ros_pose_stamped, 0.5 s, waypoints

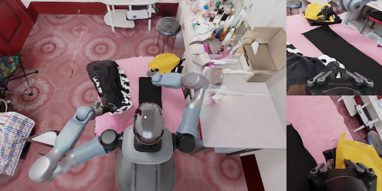R 709 -58 78, 76 6 -65, 60 -44 67, 28. L 298 202 177, 46 -65 -61, -70 -68 20, 10. Camera -161 13 1259, 45 2 -89, 3 -100 -1
right_pose: {position: {x: 0.7091, y: -0.0578, z: 0.0783}, orientation: {x: 0.764, y: 0.489, z: 0.371, w: 0.199}}
right_gripper: {position: 0.0279}
left_pose: {position: {x: 0.2983, y: 0.2023, z: 0.1767}, orientation: {x: 0.842, y: -0.307, z: 0.365, w: 0.253}}
left_gripper: {position: 0.0098}

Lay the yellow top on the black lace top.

right_pose: {position: {x: 0.6758, y: -0.0608, z: 0.1418}, orientation: {x: 0.764, y: 0.489, z: 0.372, w: 0.199}}
right_gripper: {position: 0.0277}
left_pose: {position: {x: 0.2698, y: 0.1843, z: 0.1114}, orientation: {x: 0.836, y: -0.319, z: 0.374, w: 0.243}}
left_gripper: {position: 0.0000}
